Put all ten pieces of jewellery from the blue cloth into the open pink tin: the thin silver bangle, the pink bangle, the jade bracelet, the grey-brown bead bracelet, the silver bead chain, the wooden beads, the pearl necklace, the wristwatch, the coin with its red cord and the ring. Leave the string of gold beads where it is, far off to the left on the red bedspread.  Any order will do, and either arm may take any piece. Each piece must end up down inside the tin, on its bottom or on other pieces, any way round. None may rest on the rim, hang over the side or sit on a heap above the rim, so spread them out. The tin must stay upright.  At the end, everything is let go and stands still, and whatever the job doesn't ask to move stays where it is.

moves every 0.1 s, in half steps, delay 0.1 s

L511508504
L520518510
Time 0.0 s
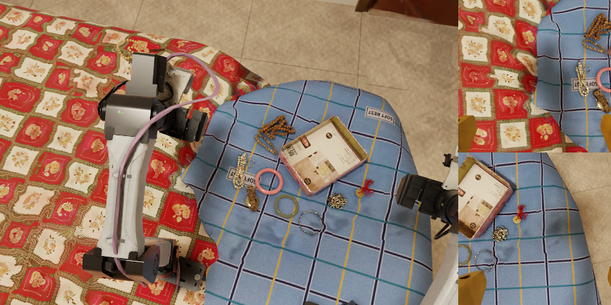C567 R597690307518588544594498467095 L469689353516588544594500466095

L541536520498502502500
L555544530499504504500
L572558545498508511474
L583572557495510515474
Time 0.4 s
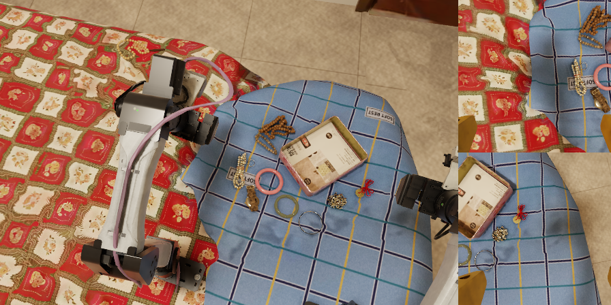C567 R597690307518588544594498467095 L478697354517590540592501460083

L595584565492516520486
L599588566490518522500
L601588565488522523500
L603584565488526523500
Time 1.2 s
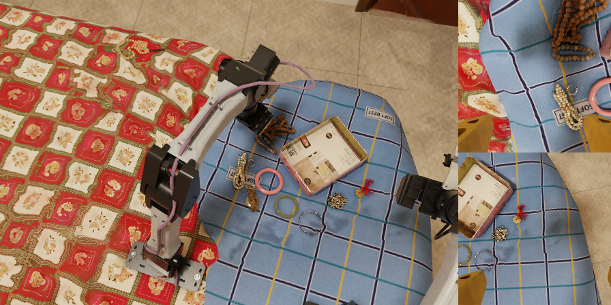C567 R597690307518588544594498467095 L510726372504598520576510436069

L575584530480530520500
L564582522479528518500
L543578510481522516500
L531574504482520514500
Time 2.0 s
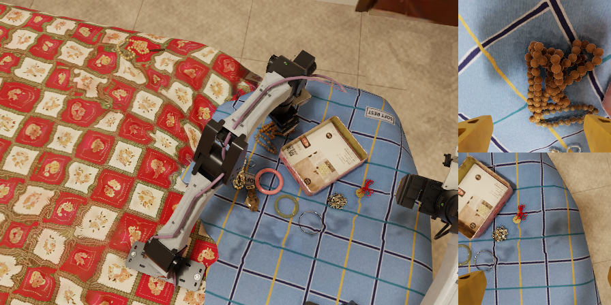C567 R597690307518588544594498467095 L529750382495600508560509420069

L500532492495504503500
L500522492496504503500
L503510495
L501510494
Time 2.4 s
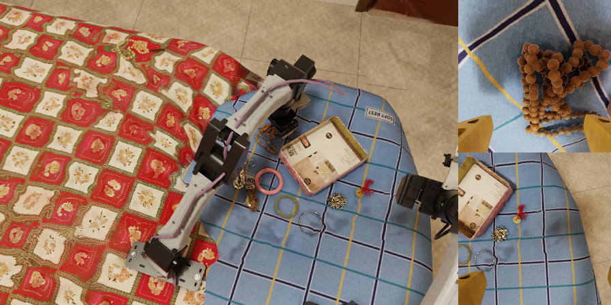C567 R597690307518588544594498467095 L529754381495600507559509420069

L500508492
L498508490
L498506490
L498506490495502503500
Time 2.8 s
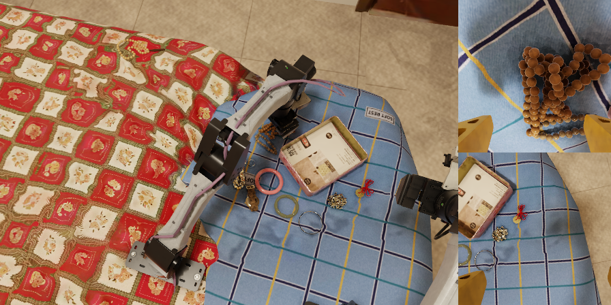C567 R597690307518588544594498467095 L529755382495600507559509419069

L498504490
L498504490
L500504492
L500504492
L500504492
L501504494
L501504494
L501504494
L501504494
L500504492
L500506492
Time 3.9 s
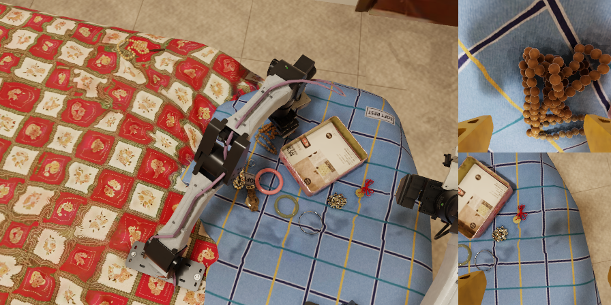C567 R597690307518588544594498467095 L529754382495600508559509419069

L498508490
L498508490
L498508490
L498508490
L498508492
L498508492
L501508494
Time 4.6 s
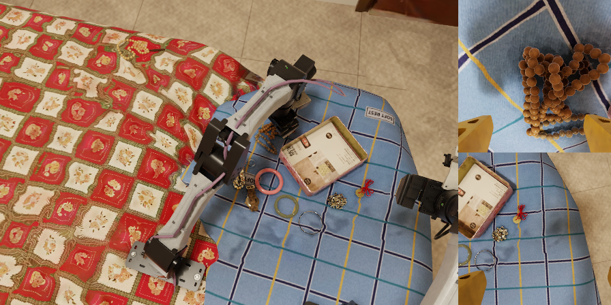C567 R597690307518588544594498467095 L529755382495600507558509419069

L501504496
L501502496
L501502496
L501502496
L498510490500498500500
L497520484500496500500
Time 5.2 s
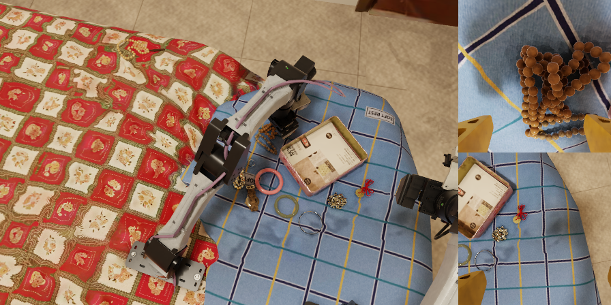C567 R597690307518588544594498467095 L529755381494600506558508419069

L497526484
L504508497505496497500
L512492510511496492500
L511496512511496492500
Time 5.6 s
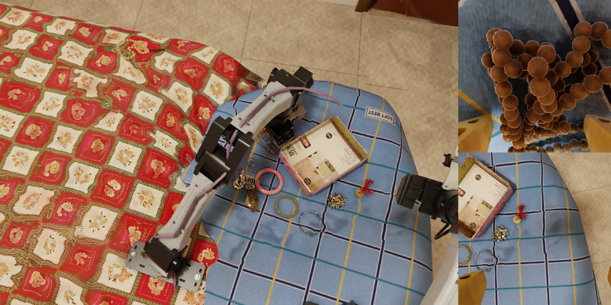C567 R597690307518588544594498467095 L527763378490600502558507419069

L508506511509496492500
L508514511507496494500
L508520511507496494500
L508526511505496495500
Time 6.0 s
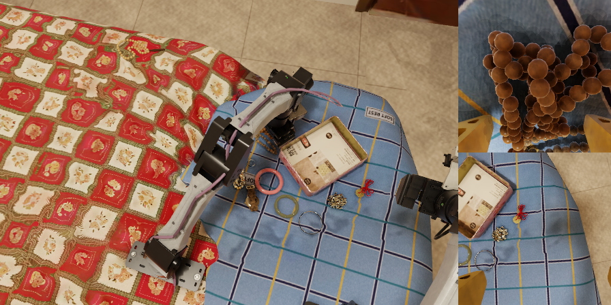C567 R597690307518588544594498467095 L527763378491600503558508419069

L508526511505496495495
L508526511503496495495
L508524511503498493494
L507524507501498494494
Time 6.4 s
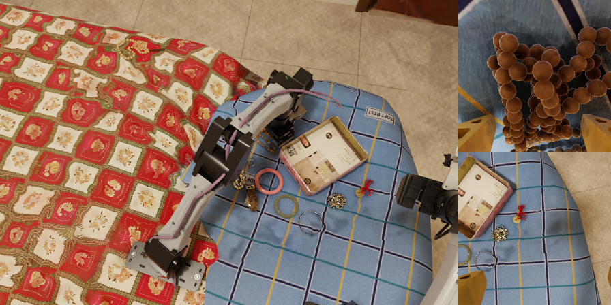C567 R597690307518588544594498467095 L527763378490599505558510419063

L509524506501498494494
L509524502501498494494
L509524502499498494494
L508524500499498494494
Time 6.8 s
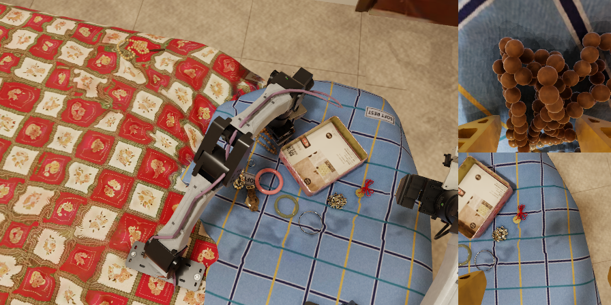C567 R597690307518588544594498467095 L527763379490599507558511420055

L508524498497498495494
L506522499497498495494
L505524497495498495494
L503522495495498495494
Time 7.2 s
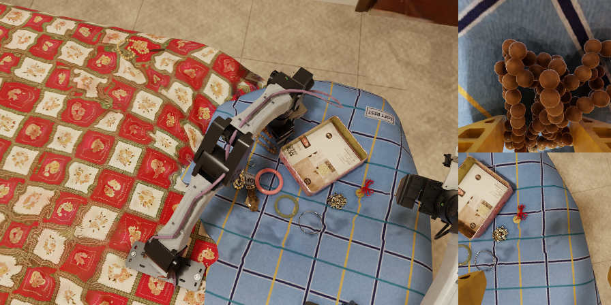C567 R597690307518588544594498467095 L527763380491599508558511420048

L503522495495498495495
L505522495495498495495
L505494495495498495507
L505464495495498495500
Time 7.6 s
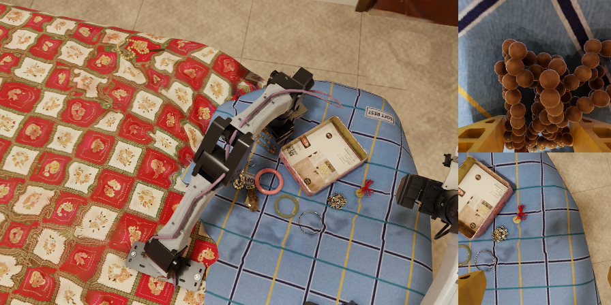C567 R597690307518588544594498467095 L527763380491599508558511420047

L508434490493500495500
L510408490493500495500
L521396463490502492500
L531398432488504490500
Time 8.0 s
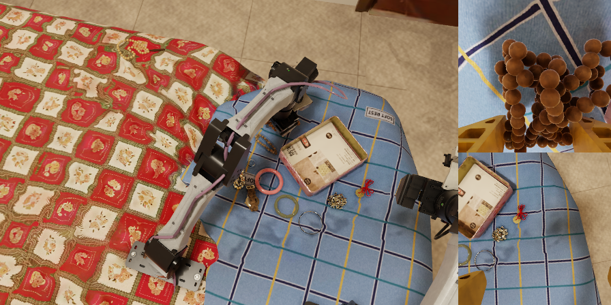C567 R597690307518588544594498467095 L531752381496599510559510420047

L552426394480508490500
L574438373477508488500
L583450373479506486500
L581460384483502485500
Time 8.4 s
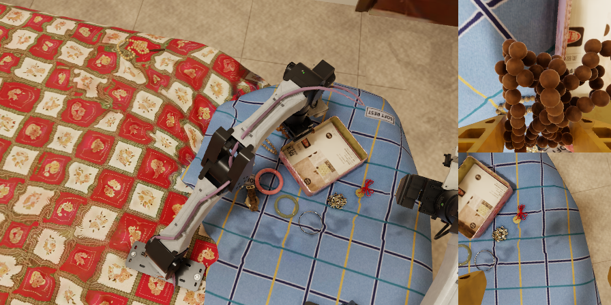C567 R597690307518588544594498467095 L540745368499600502553502415047

L566480403482498489500
L555490418483494495500
L541506439487494496500
L529530453487492498500
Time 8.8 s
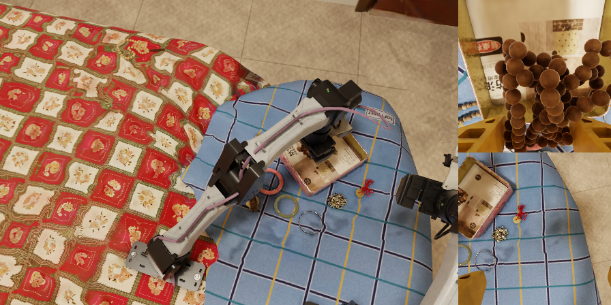C567 R597690307518588544594498467095 L553742352505600495550493413047

L512546469490492500500
L509540486493492497500
L512512500500494492500
L517486505504494489500
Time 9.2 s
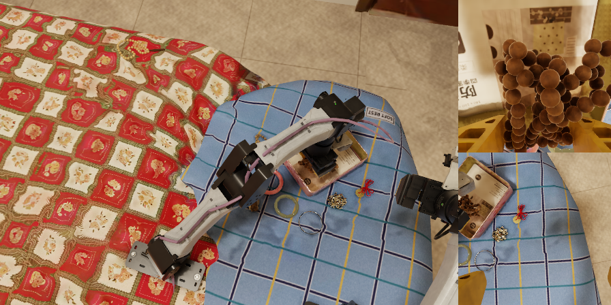C567 R597690307518588544594498467095 L553752347499599489551491415047

L515478503504496489500
L508476500502496491500
L508476498500496492500
L505476497501496494500
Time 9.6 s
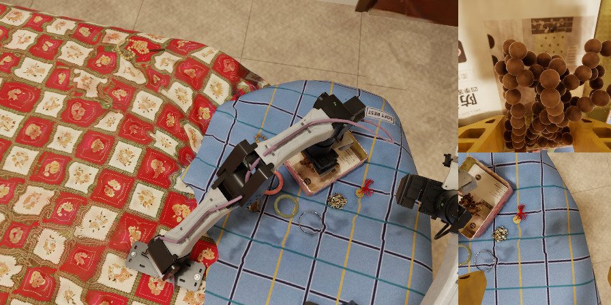C567 R597690307518588544594498467095 L554752348501599490551491415047

L505476497501496494500
L505476497501496494500
L505476497501496494500
L505476497501496494500
L505476497501496494500
L505476497501498494500
L504478497501498494500
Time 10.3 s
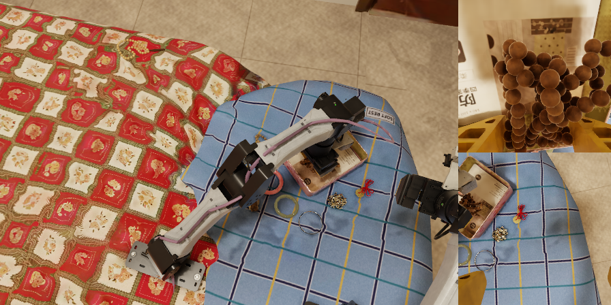C567 R597690307518588544594498467095 L554752348501599489552490415047

L504480499
L502484500
L502488500
L502488500
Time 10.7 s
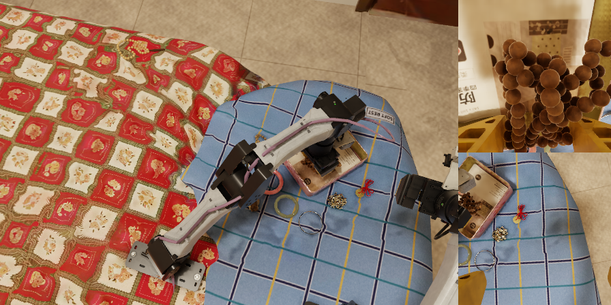C567 R597690307518588544594498467095 L554751348503599489553489416047

L502488500
L500488500
L500488500
L500488500
L500488500
L500488500
L500490500
L500494500
hold
L500504500
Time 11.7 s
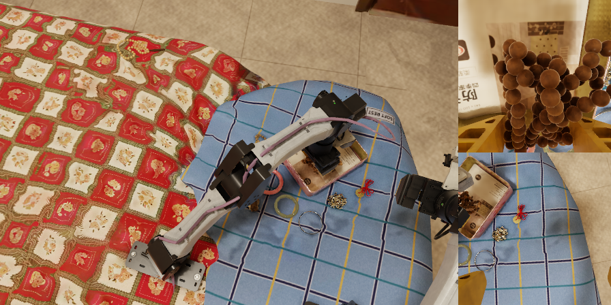C567 R597690307518588544594498467094 L555749348505599490553489416047

L500504500
L500518500
L500530500
L500550498
L502560502
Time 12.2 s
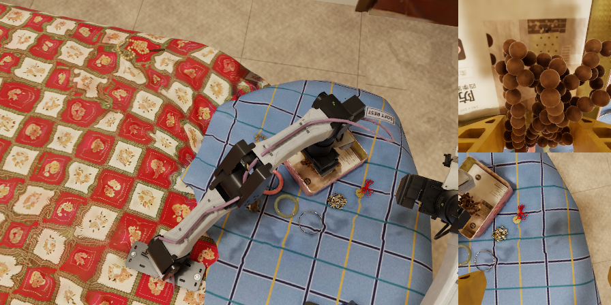C567 R597690307518588544594498467094 L554751347503599489553489416047

L507554505
L512542508503500495500
L514532509505500493500
L512532508503500495500
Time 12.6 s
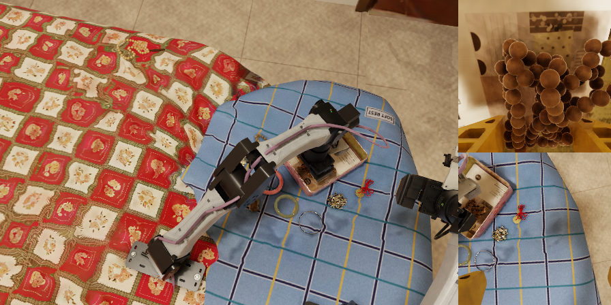C567 R597690307518588544594498467094 L553759347503599489553489416047

L507532505
L507528505
L505526503
L502522502
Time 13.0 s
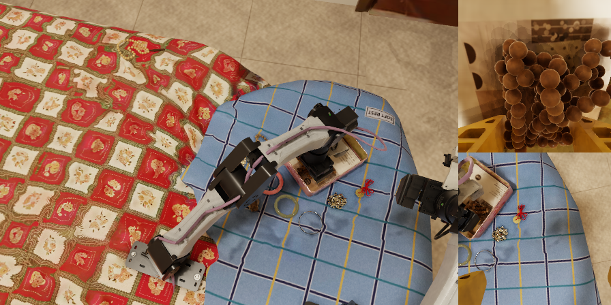C567 R597690307518588544594498467094 L554763347504599490553489416047

L502518502500500500514
L500516500500500502511
L500512500500500502506
L498512500
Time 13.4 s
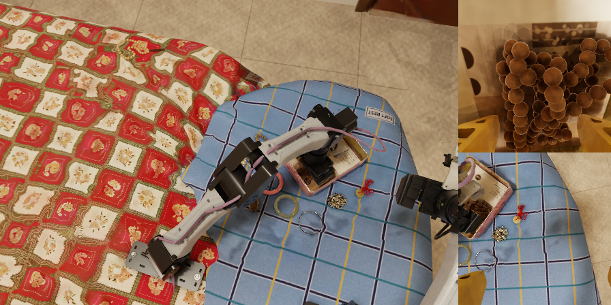C567 R597690307518588544594498467094 L554764347505599490553489416059

L498512498
L498512498
L498498498
L498484498
L500456500
L500426502504496501500
L500390502506492501500
L493370497509490502500
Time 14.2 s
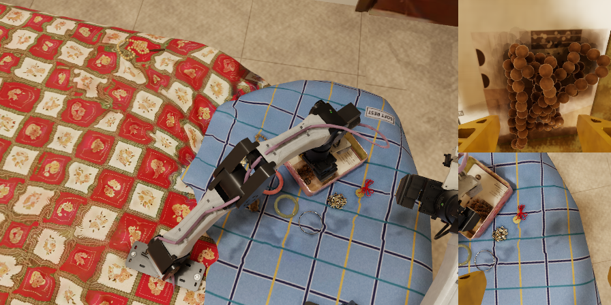C567 R597690307518588544594498467094 L556755348507599492554489416059

L489352496516486497500
L482344493521482492500
L478342492524476487500
L484340499529474482500
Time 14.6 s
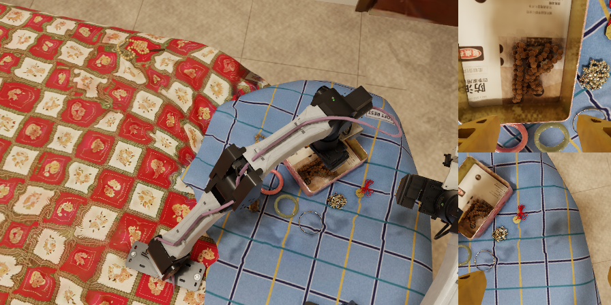C567 R597690307518588544594498467094 L556730347516599501559491420059

L485344507531470473500
L482350510534470469500
L454362513533466473500
L435370521532466475500
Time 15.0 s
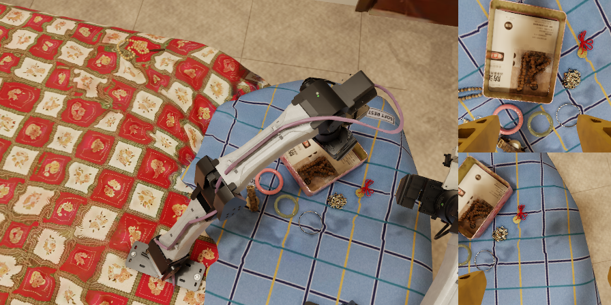C567 R597690307518588544594498467094 L553703346532593519567492427059

L404408530525464491500
L379444537515464505500
R490514500 L354486544506464519500
R482528502 L339510543497464527500
